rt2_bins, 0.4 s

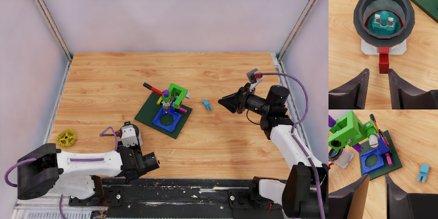R 322 -184 214, 61 78 -18, 68 -62 -40, 26. L 172 179 65, 79 23 -57, 26 -97 -2, 30. Camera -172 22 954, 52 2 -86, 1 -100 -2

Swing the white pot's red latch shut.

0 128 128 128 128 128 128 176 132 129 123 130 127 129 169
